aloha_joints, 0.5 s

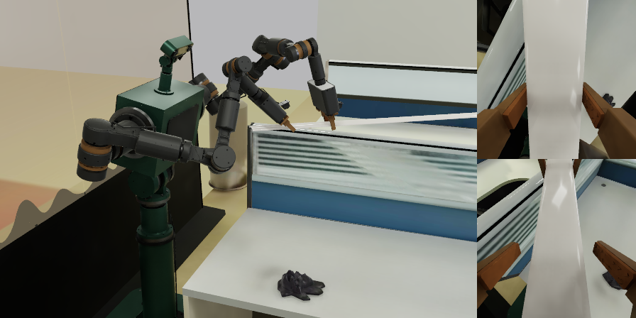R joints -4 112 55 -91 24 113 28, 482 75 403, 58 40 -71, 57 -82 1, 72. L joints -54 99 32 -48 -129 92 -80, 608 155 396, 23 16 -96, 56 -83 0, 46. Base. Camera 951 -1670 939, -33 88 -34, 94 35 0
[-0.939, 1.735, 0.563, -0.836, -2.253, 1.612, -1.399, 0.64, -0.074, 1.949, 0.958, -1.594, 0.425, 1.973, 0.483, 1.00, 0.000, 0.000, 0.000]

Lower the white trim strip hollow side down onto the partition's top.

[-0.939, 1.735, 0.563, -0.836, -2.252, 1.612, -1.396, 0.01, -0.075, 1.949, 0.958, -1.594, 0.422, 1.973, 0.485, 0.30, 0.000, 0.000, 0.000]
